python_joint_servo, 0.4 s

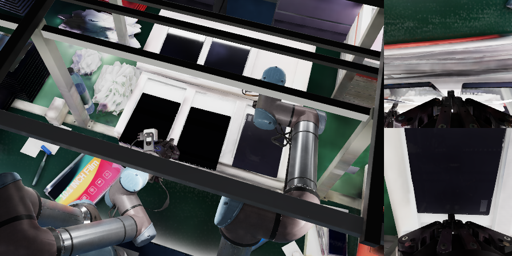R joints 92 -61 80 -116 -95 2, 704 -135 176, 14 -8 -99, -1 100 -9, 1. L joints 48 -104 152 -183 -63 -23, 466 187 201, 77 -10 -63, 13 99 0, 1. Camera -91 -73 1493, 44 14 -89, 30 -95 0
right.servo_j([1.606, -1.073, 1.395, -2.021, -1.658, 0.029])
right.gripper.move(0.001)
left.servo_j([0.832, -1.814, 2.648, -3.193, -1.107, -0.405])
left.gripper.move(0.001)

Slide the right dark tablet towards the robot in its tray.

right.servo_j([1.608, -1.037, 1.285, -1.753, -1.656, 0.048])
right.gripper.move(0.000)
left.servo_j([0.831, -1.812, 2.650, -3.187, -1.107, -0.406])
left.gripper.move(0.000)
